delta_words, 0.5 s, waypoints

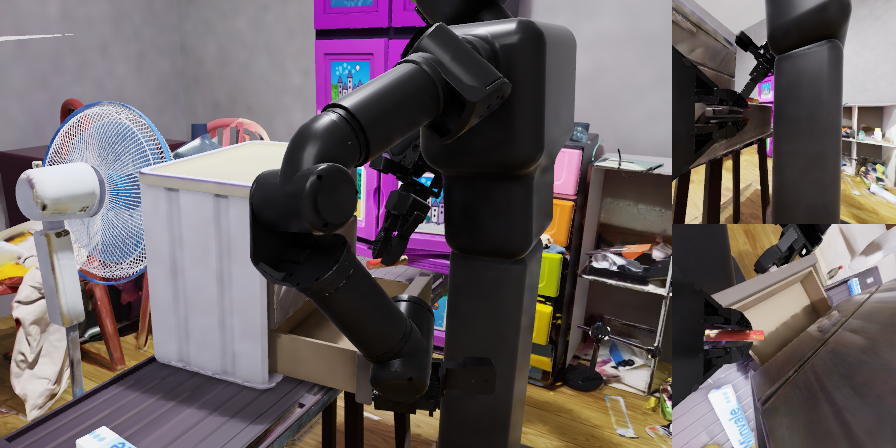R 100 402 1086, -42 86 -30, -51 5 86, 21. L 152 459 914, 21 1 98, 0 100 0, 12. Camera 540, 0 29 96, 100 0 0

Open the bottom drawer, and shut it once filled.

R left 32 down 70 near 52 tipaway 3 tipright 1 close 21 L right 0 tipaway 0 close 12
